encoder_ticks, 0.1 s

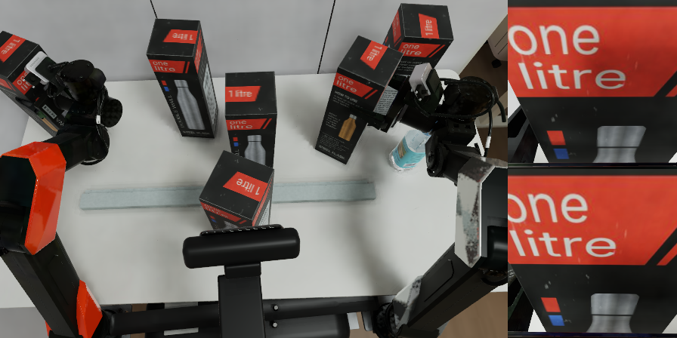R joints -9 101 -54 -47 68 -4, 410 -249 225, 53 85 -5, 85 -53 0, 88. L joints -11 112 -72 -37 73 -7, 455 413 227, 44 90 -6, 90 -44 0, 88. Camera -2 -32 790, 41 1 -91, -2 -100 -2
1947,3198,1433,1518,2820,1998,88,1918,3323,1233,1622,2877,1970,88

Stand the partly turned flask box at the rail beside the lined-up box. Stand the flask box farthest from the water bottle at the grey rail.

1947,3190,1407,1550,2821,1998,75,1918,3316,1209,1651,2878,1969,75
